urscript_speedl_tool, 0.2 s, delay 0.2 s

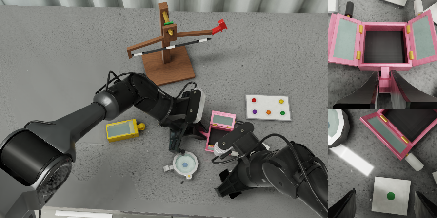R 134 667 188, -18 96 21, 85 5 52, 61. L 57 697 301, 68 72 -16, -23 0 -97, 12. Camera 715, -4 88 47, 100 4 0

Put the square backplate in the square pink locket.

speedl(in_tool([0.003, 0.000, -0.001, 0.00, -0.01, -0.03]), a=5) # right
rq_move(100) # right
speedl(in_tool([-0.003, -0.002, -0.003, 0.04, 0.03, 0.00]), a=5) # left
rq_move(255) # left
